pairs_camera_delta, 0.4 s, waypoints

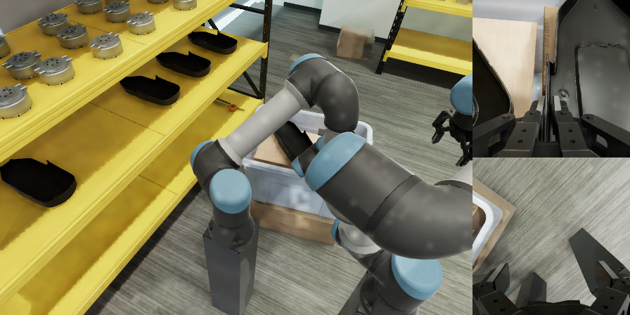R 581 -15 905, -1 69 73, 32 69 -65, 85. L 414 -24 1515, 26 9 96, 95 17 -27, 6. Camera 952, 0 -69 -73

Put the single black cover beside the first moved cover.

R: position x=+0 y=+0 z=+0 | L: position x=-12 y=-55 z=-58 rotation rx=+0.6 ry=+0.5 rz=+0.2 grip=-6
